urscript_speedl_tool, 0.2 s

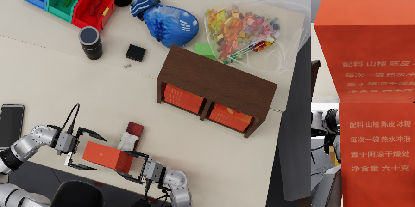R -91 1194 190, -95 -13 28, 29 -8 95, 49. L -160 1209 216, 95 13 -29, -30 9 -95, 81. Camera 1392, 0 96 29, 100 0 0

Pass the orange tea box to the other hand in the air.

speedl(in_tool([-0.003, -0.005, 0.000, -0.01, 0.00, 0.00]), a=5) # right
rq_move(235) # right
speedl(in_tool([-0.001, -0.001, 0.002, 0.00, 0.00, 0.00]), a=5) # left
rq_move(1) # left
